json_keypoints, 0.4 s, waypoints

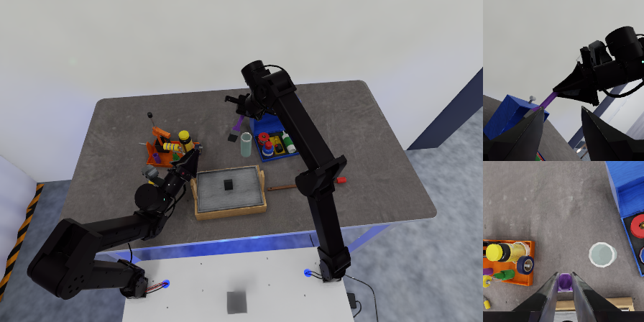R 468 -66 264, 45 29 -84, -10 -92 -37, 13. L 321 95 261, 76 -58 28, -60 -47 65, 33. Camera -127 -16 881, 55 -4 -83, -8 -100 -1
{"right": {"points": [413.7, -101.0, 364.6, 469.9, -51.2, 269.6, 466.6, -81.4, 257.4]}, "left": {"points": [229.7, 165.7, 227.9, 305.3, 83.0, 278.4, 337.0, 107.9, 243.9]}}

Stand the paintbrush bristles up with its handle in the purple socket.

{"right": {"points": [413.5, -123.0, 368.9, 454.3, -54.4, 278.7, 449.7, -70.0, 267.0]}, "left": {"points": [229.7, 165.6, 227.6, 304.9, 82.7, 278.6, 337.2, 108.1, 243.4]}}
